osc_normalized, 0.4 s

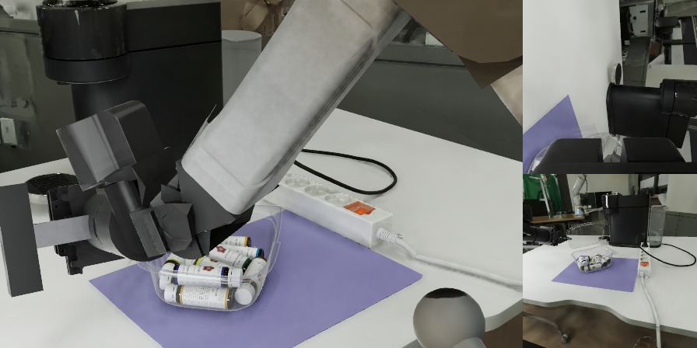R 557 116 129, 92 -14 -35, 34 -9 94, 0. Camera -28 394 421, 74 -57 -37, -61 -79 0

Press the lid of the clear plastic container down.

[-0.145, -0.306, -0.152, 0.008, 0.081, -0.004, 1.00]
